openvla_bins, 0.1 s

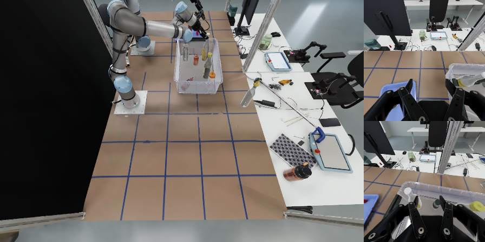R 204 -710 1204, 71 23 66, 17 86 -49, 64. L 190 -1015 1330, 65 37 66, 1 87 -49, 88. Camera 995, -1 -49 -87

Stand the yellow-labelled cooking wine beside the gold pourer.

127 123 133 128 128 128 187 128 128 128 128 128 128 255
